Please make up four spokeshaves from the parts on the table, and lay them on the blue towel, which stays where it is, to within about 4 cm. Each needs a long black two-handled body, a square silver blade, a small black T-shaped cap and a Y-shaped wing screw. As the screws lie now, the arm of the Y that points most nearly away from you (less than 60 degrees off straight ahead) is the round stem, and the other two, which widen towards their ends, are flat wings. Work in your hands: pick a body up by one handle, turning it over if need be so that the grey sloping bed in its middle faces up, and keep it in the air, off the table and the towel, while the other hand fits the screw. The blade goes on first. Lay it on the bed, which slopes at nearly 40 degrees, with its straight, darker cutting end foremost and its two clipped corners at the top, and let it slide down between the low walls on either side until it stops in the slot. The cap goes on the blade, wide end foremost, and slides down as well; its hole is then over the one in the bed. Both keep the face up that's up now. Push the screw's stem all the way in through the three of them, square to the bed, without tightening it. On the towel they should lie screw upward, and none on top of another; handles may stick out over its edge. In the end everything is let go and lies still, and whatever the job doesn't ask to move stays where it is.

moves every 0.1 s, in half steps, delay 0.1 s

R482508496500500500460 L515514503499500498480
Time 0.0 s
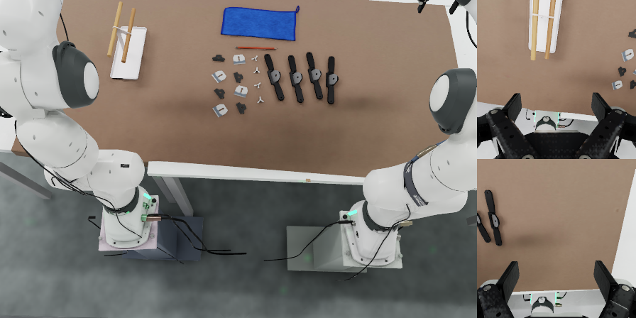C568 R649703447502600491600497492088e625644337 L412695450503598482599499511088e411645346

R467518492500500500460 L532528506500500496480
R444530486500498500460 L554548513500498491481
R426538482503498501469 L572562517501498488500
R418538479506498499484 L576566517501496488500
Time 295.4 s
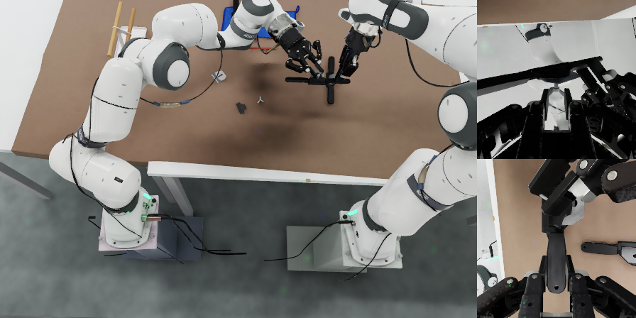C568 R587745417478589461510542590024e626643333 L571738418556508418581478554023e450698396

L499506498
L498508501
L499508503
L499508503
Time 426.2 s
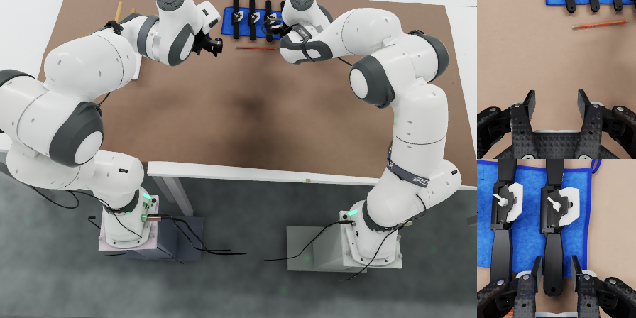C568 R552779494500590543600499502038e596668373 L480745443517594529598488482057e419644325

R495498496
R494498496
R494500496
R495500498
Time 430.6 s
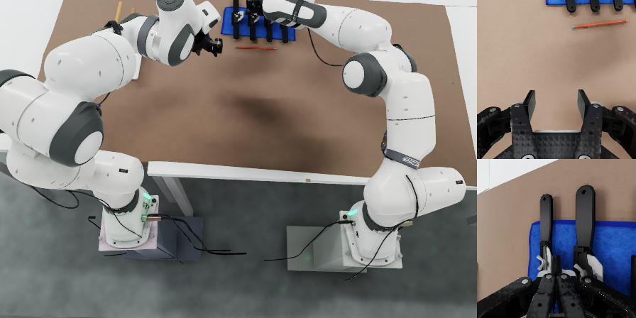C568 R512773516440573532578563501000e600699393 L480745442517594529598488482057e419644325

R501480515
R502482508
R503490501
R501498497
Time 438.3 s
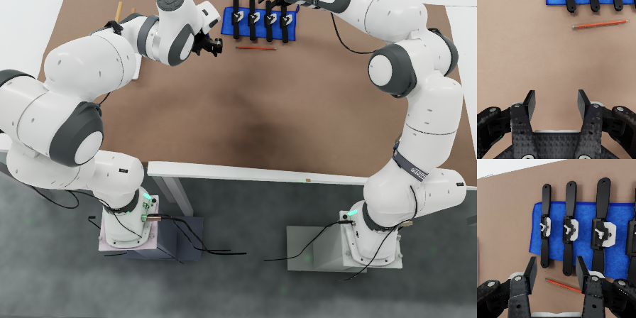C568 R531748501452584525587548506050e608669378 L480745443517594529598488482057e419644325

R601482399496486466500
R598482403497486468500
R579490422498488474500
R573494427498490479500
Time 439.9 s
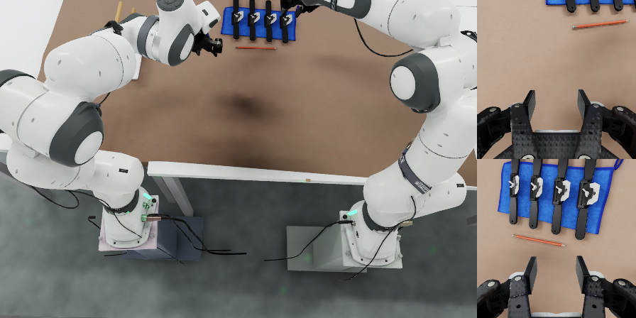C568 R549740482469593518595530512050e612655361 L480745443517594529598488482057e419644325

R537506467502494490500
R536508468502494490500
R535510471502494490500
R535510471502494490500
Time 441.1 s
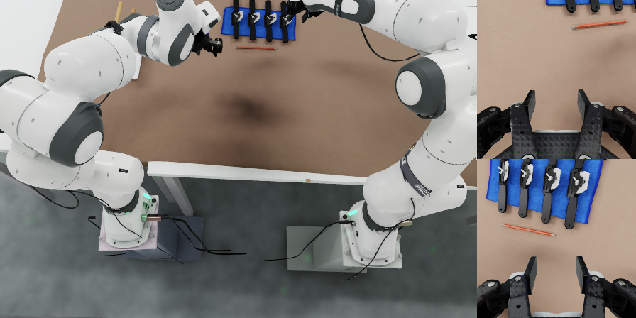C568 R554740477473595517596525515050e613652357 L480745443517594530598488482057e419644325

R497500508
R495500507
R495500507
R495500507
R496500506
R496500506
R496500506
R496502506
R496502506
R498502505
R497500504
hold
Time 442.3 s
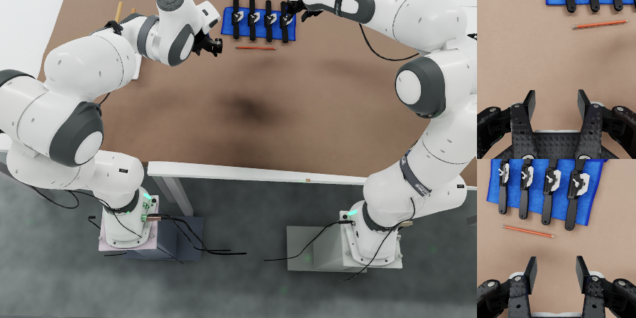C568 R554741478473595517596525515050e613652357 L480745443517594530598488482057e419644325

hold
hold
hold
hold
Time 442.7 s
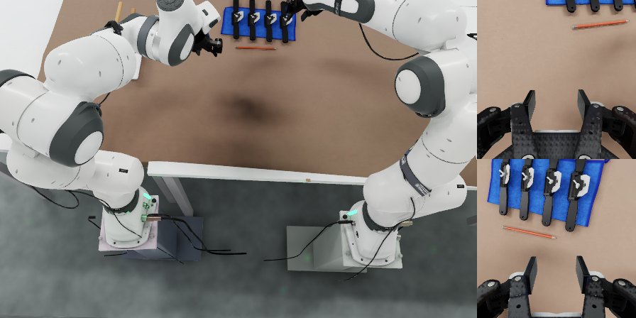C568 R554741478472595517596525515050e613652357 L480745443517594530598488482057e419644325

hold
hold
hold
hold
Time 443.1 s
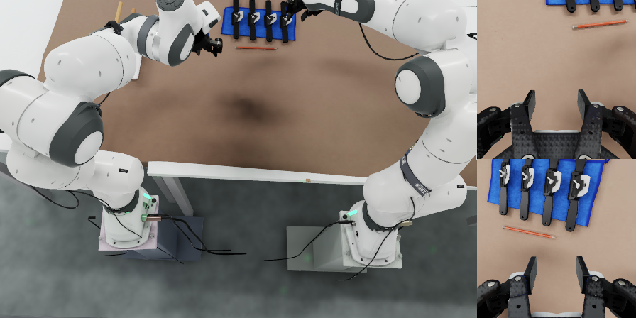C568 R554741478472595517596525515050e613652357 L480745443517594530598488482057e419644325

hold
hold
hold
hold
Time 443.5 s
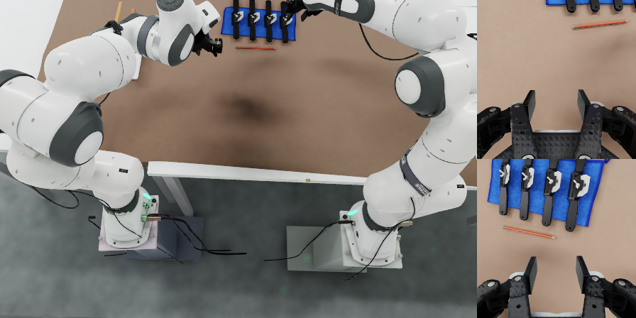C568 R554741478472595517596525515050e613652357 L480745443517594530598488482057e419644325

hold
hold
hold
hold
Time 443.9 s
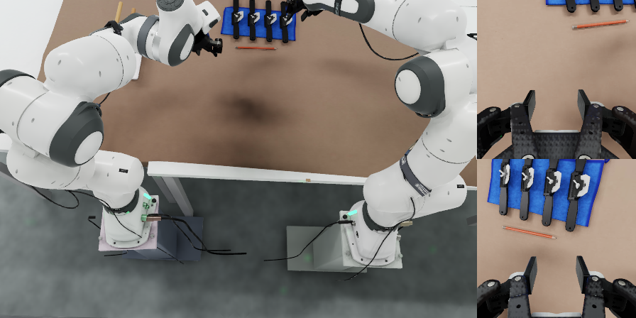C568 R554741478472595517596525515050e613652357 L480745443517594530598488482057e419644325

done
